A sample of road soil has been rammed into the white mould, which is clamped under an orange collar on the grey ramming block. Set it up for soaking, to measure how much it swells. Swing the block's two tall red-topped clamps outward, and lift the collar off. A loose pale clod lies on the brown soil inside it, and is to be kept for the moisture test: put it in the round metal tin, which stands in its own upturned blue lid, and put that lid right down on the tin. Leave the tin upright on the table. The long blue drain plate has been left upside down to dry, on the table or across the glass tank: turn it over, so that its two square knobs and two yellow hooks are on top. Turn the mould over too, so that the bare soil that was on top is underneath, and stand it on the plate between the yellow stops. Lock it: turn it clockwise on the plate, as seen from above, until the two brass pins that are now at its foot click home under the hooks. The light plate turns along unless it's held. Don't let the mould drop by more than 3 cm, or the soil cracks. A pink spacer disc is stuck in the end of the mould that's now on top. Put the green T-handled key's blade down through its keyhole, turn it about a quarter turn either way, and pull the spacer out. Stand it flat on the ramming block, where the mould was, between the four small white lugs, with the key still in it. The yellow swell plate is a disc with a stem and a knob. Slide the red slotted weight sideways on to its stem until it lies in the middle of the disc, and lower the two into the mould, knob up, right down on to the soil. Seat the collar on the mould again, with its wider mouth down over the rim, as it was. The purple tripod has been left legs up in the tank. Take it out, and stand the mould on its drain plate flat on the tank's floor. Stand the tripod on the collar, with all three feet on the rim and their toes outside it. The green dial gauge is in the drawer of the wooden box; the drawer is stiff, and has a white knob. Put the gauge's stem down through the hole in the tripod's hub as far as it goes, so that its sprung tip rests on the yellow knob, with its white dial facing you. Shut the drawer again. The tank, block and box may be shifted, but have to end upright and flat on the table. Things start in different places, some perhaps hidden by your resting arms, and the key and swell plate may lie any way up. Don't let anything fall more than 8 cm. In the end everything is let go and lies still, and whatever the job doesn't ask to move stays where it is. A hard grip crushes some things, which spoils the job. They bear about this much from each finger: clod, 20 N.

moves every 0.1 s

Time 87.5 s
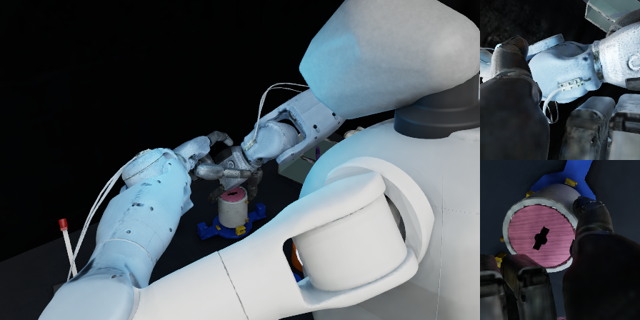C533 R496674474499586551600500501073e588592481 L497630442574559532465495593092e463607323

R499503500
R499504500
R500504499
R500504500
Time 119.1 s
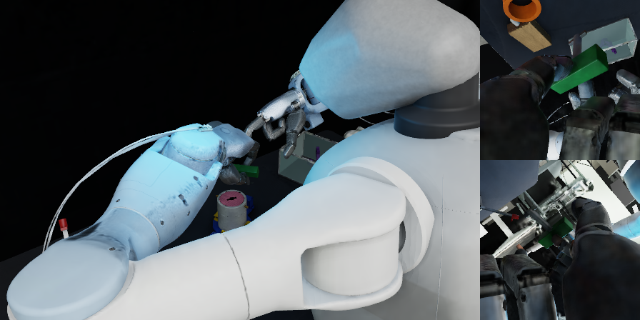C533 R516632456484567427597495475070e627608480 L503630436516589542520455587012e462591320

R493505500501503501500e498500501
R486510500501506502500e496500501
R481515499501508502500e493500502
R476519500501510502500e491500502
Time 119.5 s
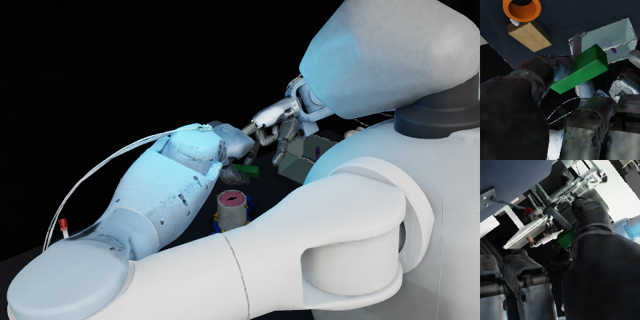C533 R509637457475568430594498465070e625608481 L503630436516589542520455587012e462591320

R474522501501513503500e489500502
R473525503501515503500e489499502
R475528505501517502500e487499502
R478530508500519501500e487499502
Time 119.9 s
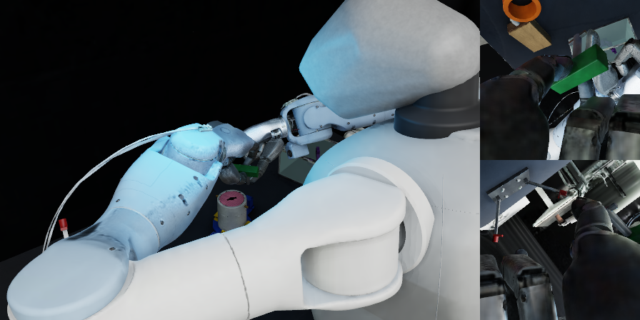C533 R498649459457567440582502443070e620608482 L503630436516589542520455587012e462591320

R482530510500520500500e486498502
R487531512501520499500e486498502
R493531514500520499500e487498502
R498530516500520499500e487497502
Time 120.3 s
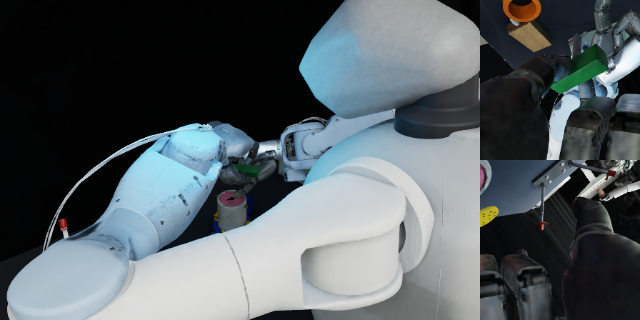C533 R494662464441568456561501421070e614607482 L503630436516589542520455587012e462591320

R502528518501519498500e488497501
R506526517501517498500e489497501
R508522516500515498500e491497501
R509517513500513499500e493498501
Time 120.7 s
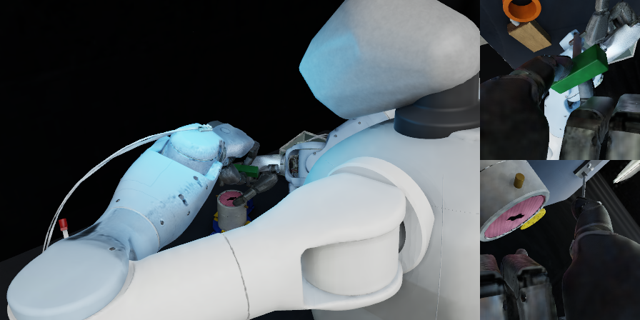C533 R497673472434570472539500408070e610606483 L503630436516589542520455587012e462591320

R508512510501510499500e495498500
R505507506500505499500e497499500
R501502502e499499500
hold
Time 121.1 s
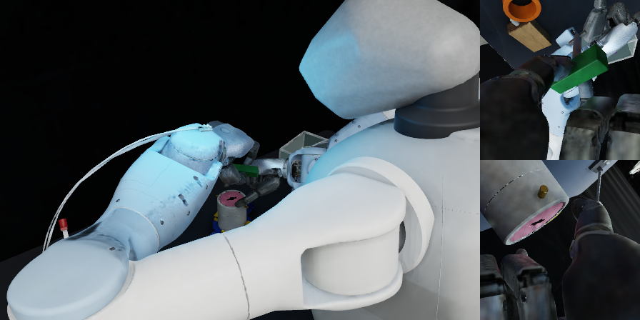C533 R498675474433571476533500406070e609605483 L503630436516589542520455587012e462591320

hold
hold
hold
R500500500501500500523
R500500500501500500523
